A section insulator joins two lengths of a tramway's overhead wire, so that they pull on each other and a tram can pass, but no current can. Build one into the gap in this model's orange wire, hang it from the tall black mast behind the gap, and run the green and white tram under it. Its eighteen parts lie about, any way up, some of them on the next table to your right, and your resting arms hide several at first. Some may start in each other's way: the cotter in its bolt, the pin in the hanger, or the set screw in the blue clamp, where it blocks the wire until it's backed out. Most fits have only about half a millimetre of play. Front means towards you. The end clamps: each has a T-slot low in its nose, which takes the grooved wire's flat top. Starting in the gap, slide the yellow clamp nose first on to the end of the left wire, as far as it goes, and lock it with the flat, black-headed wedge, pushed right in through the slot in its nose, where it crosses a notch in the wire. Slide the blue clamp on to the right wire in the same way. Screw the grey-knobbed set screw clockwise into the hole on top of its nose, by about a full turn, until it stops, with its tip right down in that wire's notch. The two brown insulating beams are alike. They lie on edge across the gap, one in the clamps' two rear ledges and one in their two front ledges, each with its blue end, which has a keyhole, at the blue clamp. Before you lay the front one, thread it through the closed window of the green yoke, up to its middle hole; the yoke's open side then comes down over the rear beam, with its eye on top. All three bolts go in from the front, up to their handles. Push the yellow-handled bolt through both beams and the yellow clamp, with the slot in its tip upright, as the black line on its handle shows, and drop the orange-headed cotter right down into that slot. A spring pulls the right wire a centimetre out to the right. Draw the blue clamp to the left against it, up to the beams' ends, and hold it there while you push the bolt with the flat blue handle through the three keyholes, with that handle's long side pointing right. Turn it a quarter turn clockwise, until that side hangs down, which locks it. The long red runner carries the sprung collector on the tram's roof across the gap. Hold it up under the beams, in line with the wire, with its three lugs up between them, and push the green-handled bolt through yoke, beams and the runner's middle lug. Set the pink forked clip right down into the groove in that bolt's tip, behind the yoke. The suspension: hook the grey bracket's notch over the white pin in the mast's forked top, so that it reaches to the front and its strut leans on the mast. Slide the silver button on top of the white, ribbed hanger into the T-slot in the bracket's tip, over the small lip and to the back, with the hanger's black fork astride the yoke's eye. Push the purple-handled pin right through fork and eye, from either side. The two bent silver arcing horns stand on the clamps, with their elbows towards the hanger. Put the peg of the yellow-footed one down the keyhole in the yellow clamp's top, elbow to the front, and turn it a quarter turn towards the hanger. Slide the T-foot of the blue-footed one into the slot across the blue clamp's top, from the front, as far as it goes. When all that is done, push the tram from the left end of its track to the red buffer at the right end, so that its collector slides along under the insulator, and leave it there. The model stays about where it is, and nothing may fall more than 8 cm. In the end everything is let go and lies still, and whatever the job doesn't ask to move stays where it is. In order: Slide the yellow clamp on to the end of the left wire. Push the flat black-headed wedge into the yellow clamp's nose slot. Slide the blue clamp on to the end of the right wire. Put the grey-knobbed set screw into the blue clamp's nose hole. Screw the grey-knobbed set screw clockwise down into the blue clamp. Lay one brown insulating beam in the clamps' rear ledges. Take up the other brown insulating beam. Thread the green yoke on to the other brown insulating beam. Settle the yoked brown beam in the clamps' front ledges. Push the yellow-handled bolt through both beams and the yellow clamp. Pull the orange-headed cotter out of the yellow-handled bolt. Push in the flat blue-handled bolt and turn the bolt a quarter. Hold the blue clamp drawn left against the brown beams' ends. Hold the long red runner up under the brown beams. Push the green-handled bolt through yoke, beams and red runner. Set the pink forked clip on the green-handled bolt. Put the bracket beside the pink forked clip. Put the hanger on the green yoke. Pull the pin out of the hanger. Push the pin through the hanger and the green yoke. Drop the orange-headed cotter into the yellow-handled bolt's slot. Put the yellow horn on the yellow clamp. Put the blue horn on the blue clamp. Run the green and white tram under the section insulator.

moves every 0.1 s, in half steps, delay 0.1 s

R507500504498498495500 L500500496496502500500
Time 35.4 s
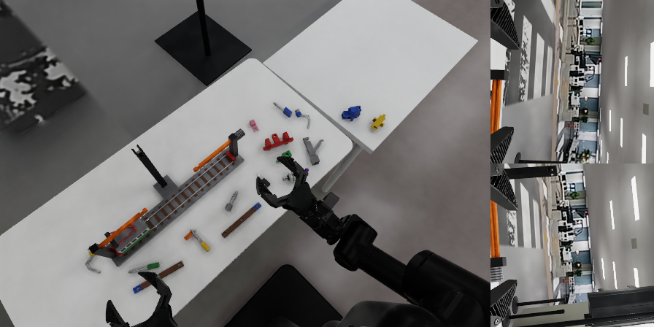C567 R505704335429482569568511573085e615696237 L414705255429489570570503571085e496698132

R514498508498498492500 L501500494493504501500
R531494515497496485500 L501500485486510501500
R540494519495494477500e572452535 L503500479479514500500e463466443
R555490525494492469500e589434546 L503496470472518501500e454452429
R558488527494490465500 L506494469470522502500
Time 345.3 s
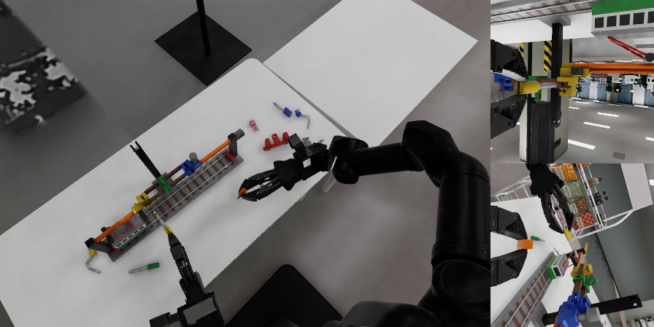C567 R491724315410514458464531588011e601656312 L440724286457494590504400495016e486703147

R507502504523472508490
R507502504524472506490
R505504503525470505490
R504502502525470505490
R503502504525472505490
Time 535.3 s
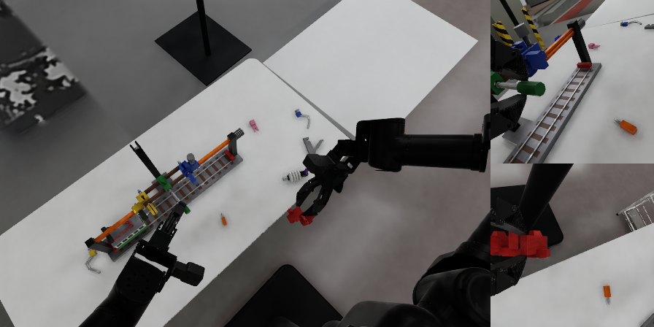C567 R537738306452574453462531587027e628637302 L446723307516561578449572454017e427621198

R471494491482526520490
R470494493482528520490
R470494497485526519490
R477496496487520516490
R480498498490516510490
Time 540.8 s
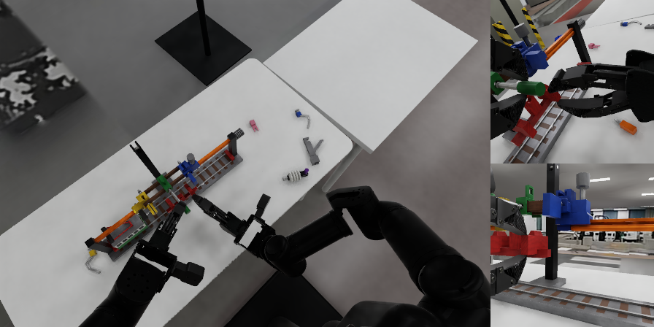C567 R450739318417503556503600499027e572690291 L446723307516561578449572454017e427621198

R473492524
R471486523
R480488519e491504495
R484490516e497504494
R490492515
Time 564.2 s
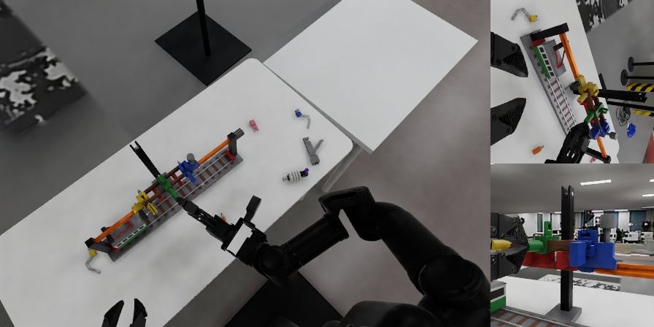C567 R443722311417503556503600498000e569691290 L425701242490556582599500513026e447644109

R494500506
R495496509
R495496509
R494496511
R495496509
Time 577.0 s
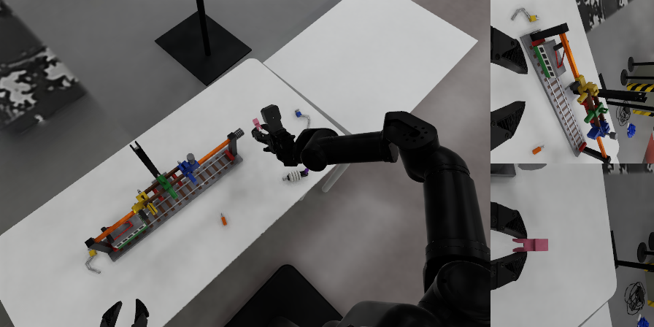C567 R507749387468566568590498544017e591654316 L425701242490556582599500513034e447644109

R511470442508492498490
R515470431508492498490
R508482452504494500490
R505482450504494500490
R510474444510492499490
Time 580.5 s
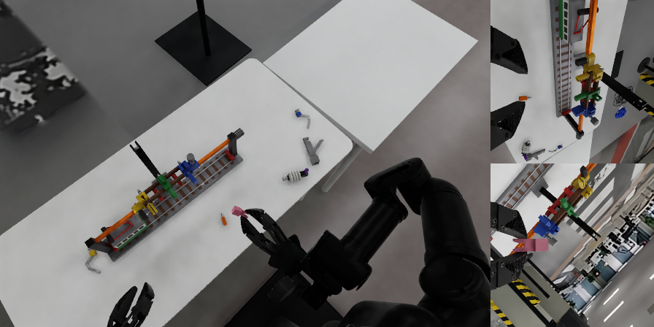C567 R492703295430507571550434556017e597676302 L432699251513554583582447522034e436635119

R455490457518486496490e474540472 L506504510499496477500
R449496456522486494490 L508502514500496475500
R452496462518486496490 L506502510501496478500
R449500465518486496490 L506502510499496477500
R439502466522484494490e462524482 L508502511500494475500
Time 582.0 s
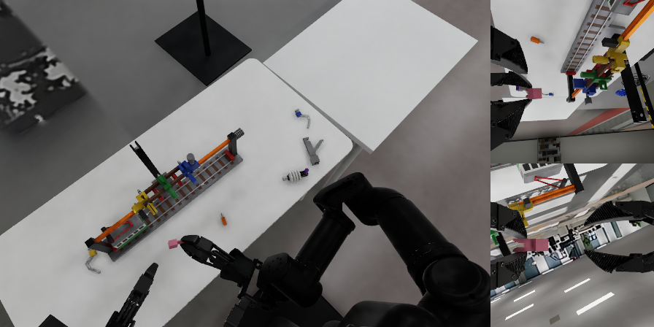C567 R452704279411488543528409531017e567684298 L440698262534538586532409527034e426627136

R491504495 L506506515500498491500
R497502496 L505504516e495508513
R500504496 L505504516500500496500e495508513
R500502496 L503502515
R500502496 L501502510
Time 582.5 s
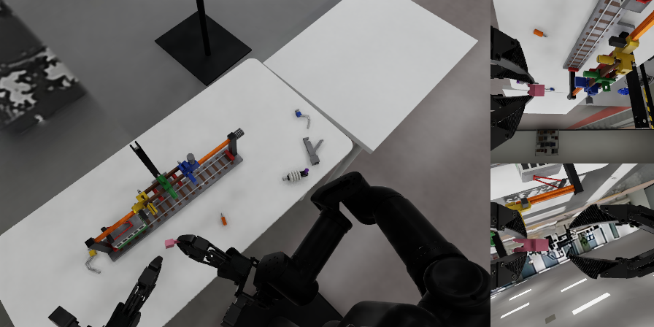C567 R450704279410487542527408530017e566683298 L442700266536536586526408528034e424628141

R500502496 L503502511
R500502496 L502502513
L503502511
L501500507
hold
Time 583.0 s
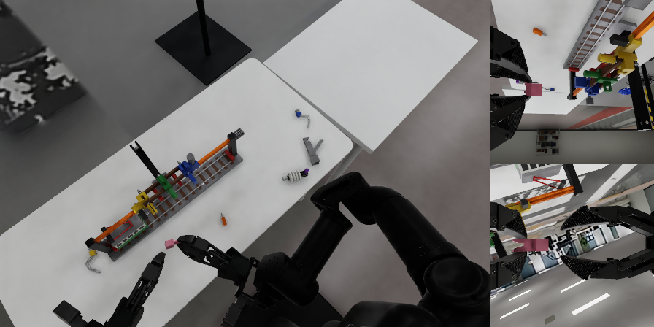C567 R450704279410488542527408530017e566683298 L443701268536536586526408528034e423628144

L499498502
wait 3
L500498509501498498500
L501498514501496498500
L506502519
L507504520500498500500
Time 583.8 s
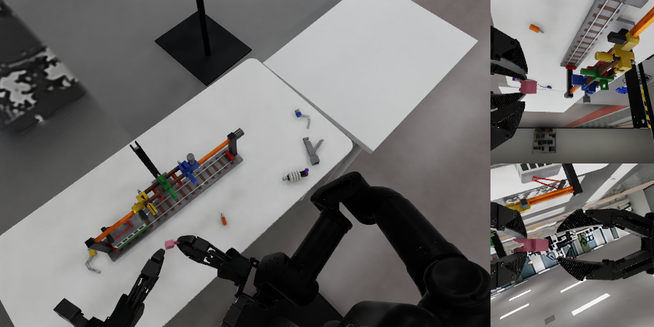C567 R450704279410488542527408530017e565683298 L443700271535535587524407528034e422628145

L507504516
L507506513
L508508511
L505506512
L503504511
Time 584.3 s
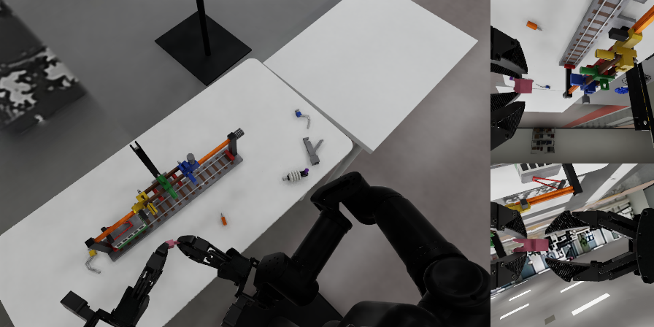C567 R450704279410488542527408530017e565683298 L444702274534535587524407528034e421628149

L503504511
L502502505500500500466
L501502503500500500466
L500500500500500500473
L500498500500500500484
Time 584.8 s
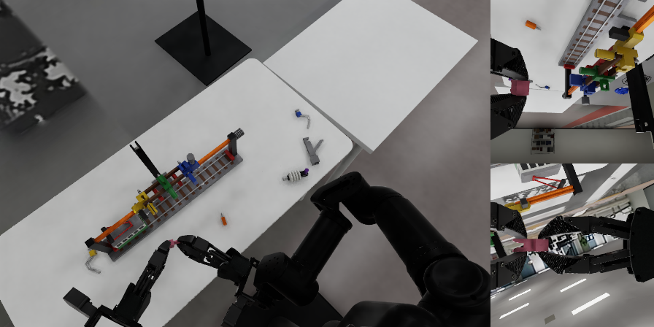C567 R450704279410487542527408530017e565683298 L445702276534535587524407528017e421628151

L500498500500500500484
L500498500500500500484
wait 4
R500500500500500500514
R500500500500500500511
R500500500500500500509
hold
hold
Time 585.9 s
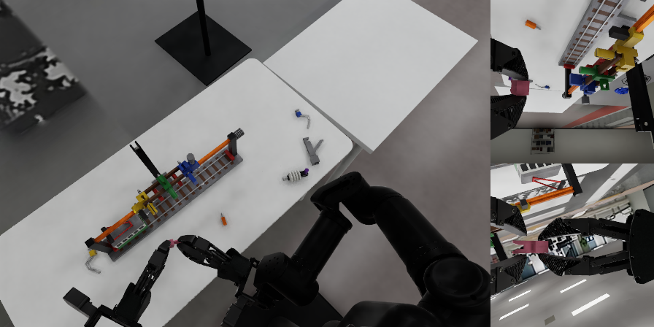C567 R450704278410488542526408530026e566683298 L445702276534535587524407528017e421628151

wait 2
R505500498
R512502495
R521504491
R529506489
R532506488
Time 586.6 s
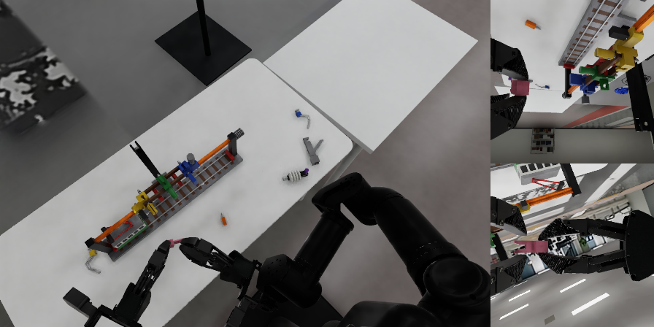C567 R452704277410487541527409530026e567683298 L445702276534535587524407528017e421628151

R528506490
R522506494
R519504494
R514504496
R513502498
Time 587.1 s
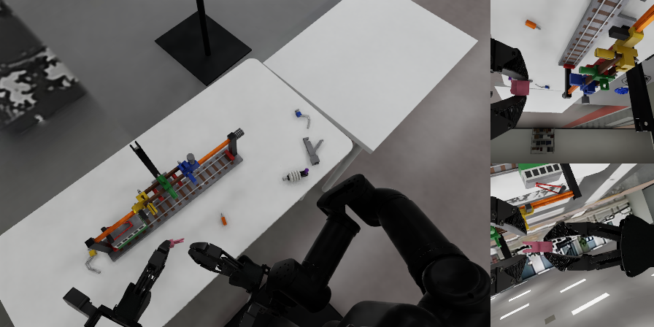C567 R458705274410488541527409530026e570685297 L445702276534535587524407528017e421628151

R515502497
R515504497
R513504498
R509502500
R504500502
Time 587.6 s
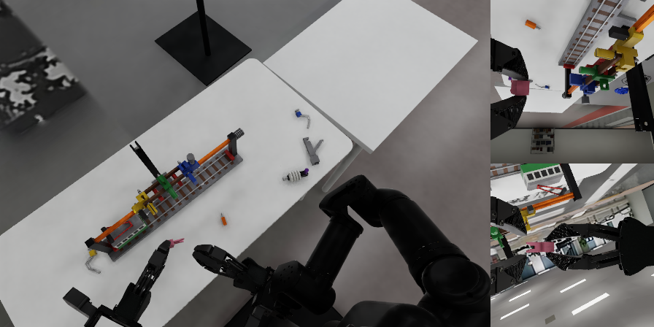C567 R461706273410488541527409531026e571685297 L445702276534535587524407528017e421628151

hold
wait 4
R505500507496502500500 L497498505498500504490
R510500510491500500500 L496498511497500505490
R523496524483500498500 L492494523492504514490
R533496536476502494500 L491494529488506521490
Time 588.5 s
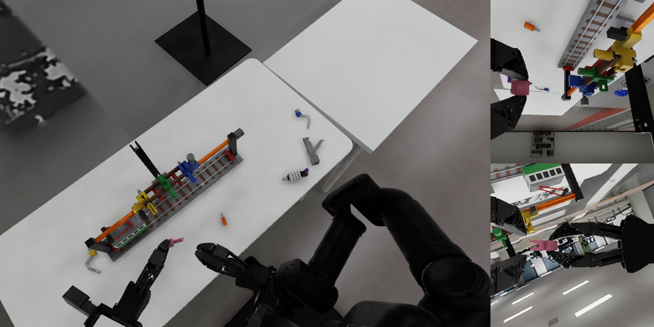C567 R463706274410490542526410534026e575684298 L444703277533538586527409530017e421627152

R540490547471502495500 L488488539486508529490
R545488552466502495500 L488490543483508532490
R530492537479502497500 L490488531491506520490
R529488534479502497500 L489488533493504521490
R540494540469500494500 L484498537486504529490
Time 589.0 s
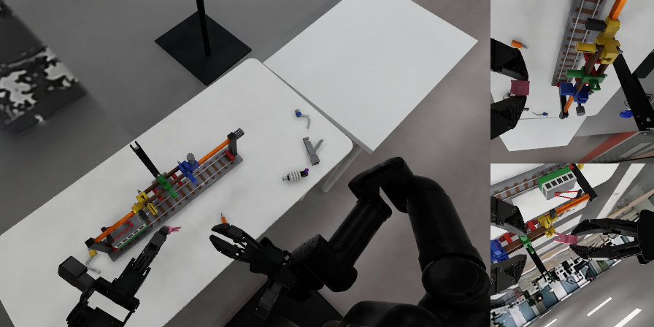C567 R472706284410505544522419554026e590675305 L441702285528555579547421538017e420620162

R532488538480502498500 L493490533490504522490
R530486537480502498500 L490488535492502523490
R539492542469500494500 L483496539488502530490e506480547
R528488540481502497500 L493490533493502521490e504488534
R527484538482502499500 L489488537495500522490
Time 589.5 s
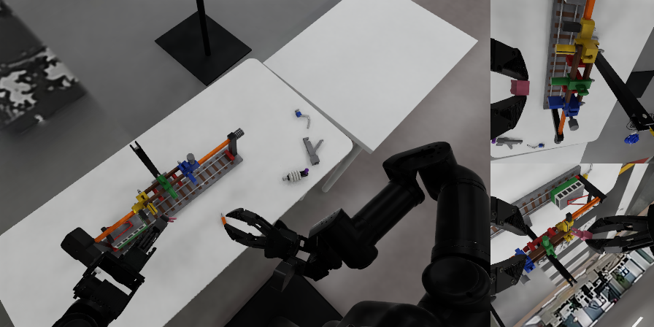C567 R481706294411520542518433571026e606662308 L439701293517568572564437544017e422614172

R539490542471500495500 L486498542490500531490
R531488542481502497500 L494492536495502522490
R528484540482502499500 L488488539495498522490
R537492541471500495500 L478492548492494532490
R531490542481504497500 L495488538496498523490
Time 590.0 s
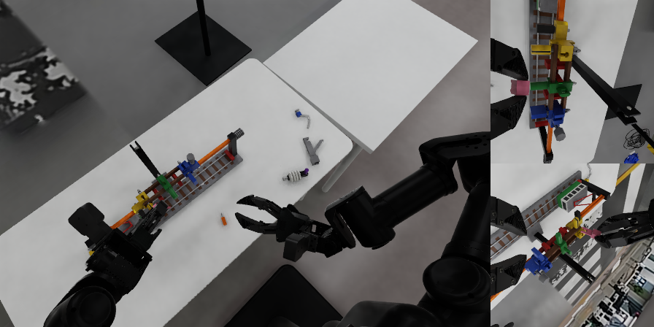C567 R490705302412532536516449585026e619648306 L435701301500575567575456549017e424610183

R529486543481504497500 L490488540496496523490
R538490544471500495500 L479494550494490531490
R530486546485502499500 L493492542497494521490
R531488544483504498500 L490492543497492521490
R539492544469502494500 L477496554495484529490
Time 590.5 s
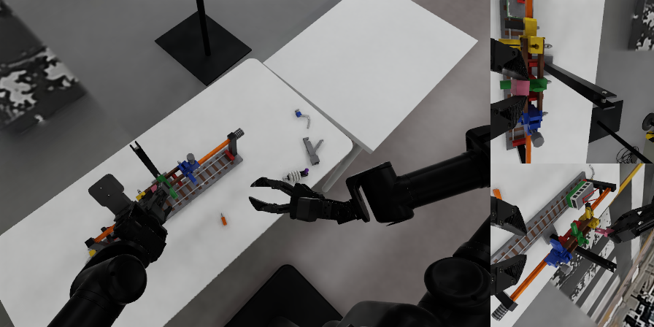C567 R498704311414543529515467593026e629634300 L432698312480575563580475554017e430607197

R530488549484504496500 L495496543497490519490
R528486545485502499500 L490500538499490515490
R536490543471500495500 L477500547497484521490e529532555
R532490550482504495500 L493504537499490515490e518536542
R524488543488504498500 L498514529499492506490
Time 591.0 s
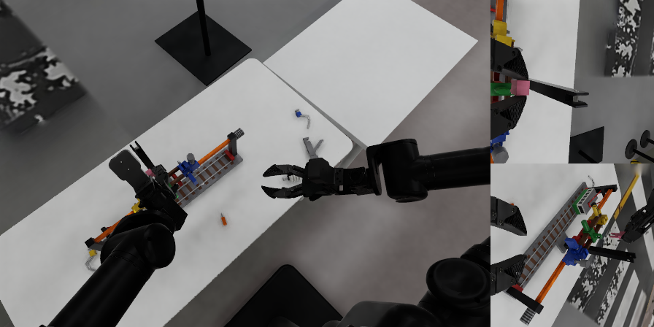C567 R507702321417552519515488598026e635625294 L428697323460571558577492563017e438610211

R527492531480500498500 L491518525498490508490
R524492536488502498500 L498516520499494506490
R513494526494502499500 L496522507e496538507
R508496514494500499500 L492528502e490544501
R510496515 L500534500
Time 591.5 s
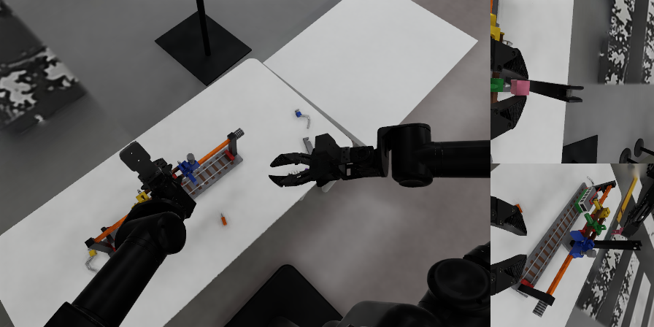C567 R512702326418556513516500599026e637623292 L427701328453569556574496567017e440617216

R503494511 L504518502
R500496504 L503512504
R498496504 L501514503e496528500
R499496502 L502518501e494534499
L501520498
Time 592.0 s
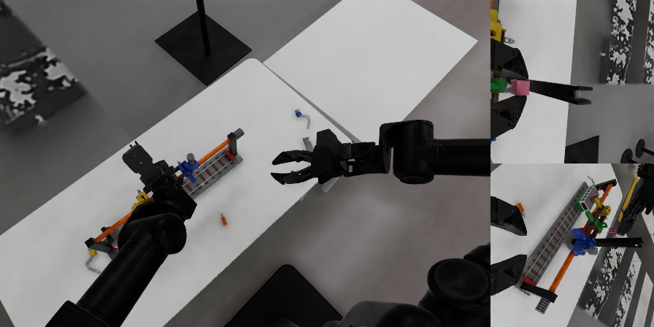C567 R513701328418556513516501599026e637622292 L427705329454569556574496567017e440622217

L502510501
L502508501
L504512502
L504510502e498522499
L502504501e496520498
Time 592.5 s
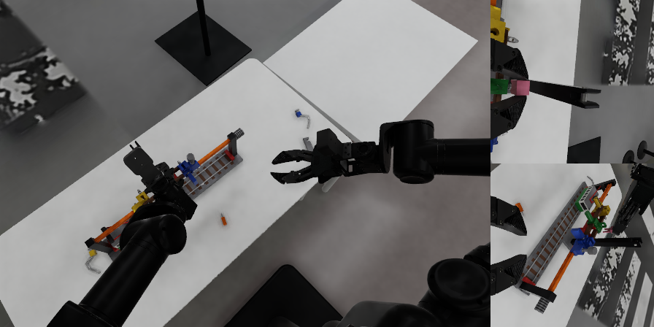C567 R513701328418556513516501599026e637622292 L427708329454569556574496567017e439626217

hold
hold
hold
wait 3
L500502500498500504490
L500504500
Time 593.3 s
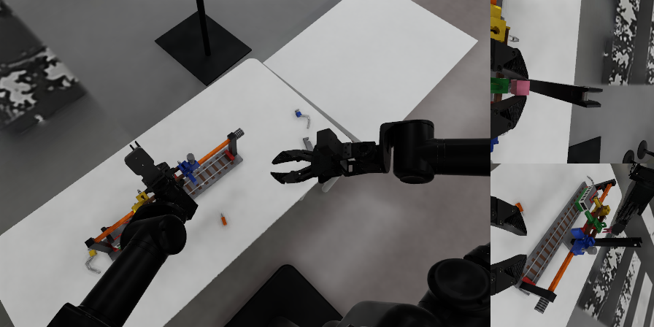C567 R513701328418556513516501599026e637622292 L427709329454569556574496567017e439628216

L504508500495502504490
L503512499493502505490
L502510501493502505490e505516507
L500506500494502503490e501520503
L502506501
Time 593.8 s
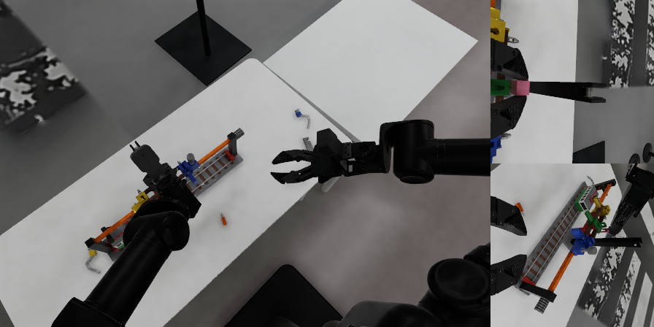C567 R513701328418556513516501599026e637622292 L427710329452570553575502566017e440629218

hold
hold
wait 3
L502502501501502498490
L503506499
L503508499502502496490
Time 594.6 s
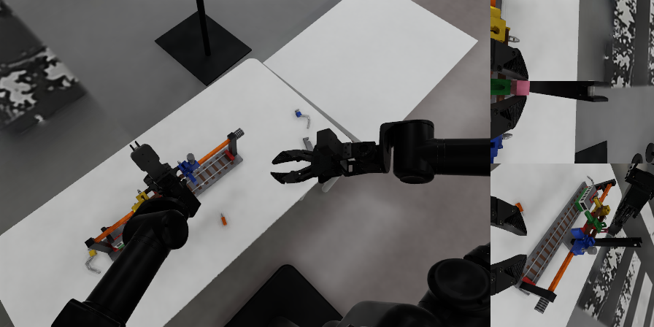C567 R513701328418556513516501599026e637622292 L427711329452570553576502566017e440631218

L502510501e493520492
L500510500e495524493
L501514498
L498512499
L498510499
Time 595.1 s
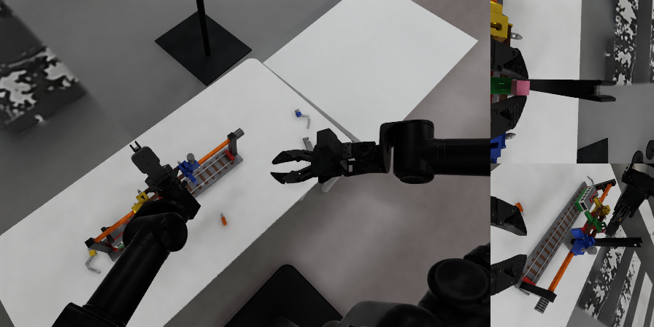C567 R513701328418556513516501599026e637622292 L428713329454571554576501565017e439634217

L500508500
L502504501
Le499510497
Le499510497
hold
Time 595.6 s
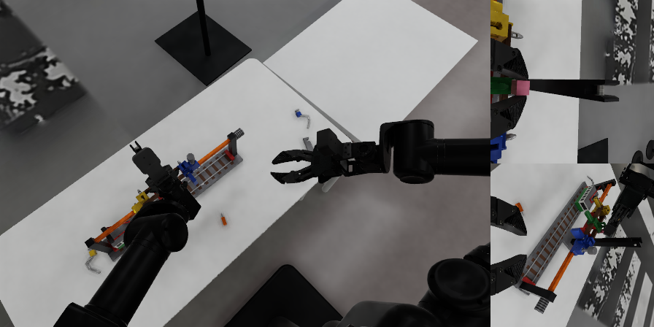C567 R513701328418556513516501599026e637622292 L428714329454570554576501565017e439636217

hold
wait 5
L498502499502500501490
L498504499504500500490
L500508500
L502512501504500500490
